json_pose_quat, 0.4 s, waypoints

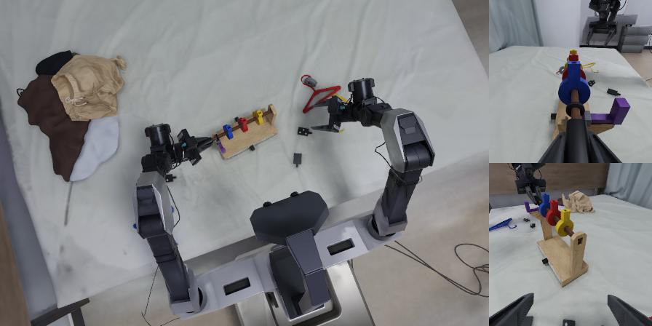R 394 -258 212, 35 68 -64, 89 -46 0, 73. L 440 121 201, 12 -81 -58, -99 -14 0, 20. Camera 173 82 1302, 14 -5 -99, -34 -94 0
{"right": {"position": [0.394, -0.258, 0.212], "rotation": [0.220, -0.773, -0.471, -0.362], "gripper": 0.073}, "left": {"position": [0.440, 0.121, 0.201], "rotation": [0.300, 0.672, -0.581, 0.347], "gripper": 0.020}}

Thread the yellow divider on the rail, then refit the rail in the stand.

{"right": {"gripper": 0.074}, "left": {"position": [0.441, 0.111, 0.193], "rotation": [0.308, 0.667, -0.578, 0.355], "gripper": 0.000}}
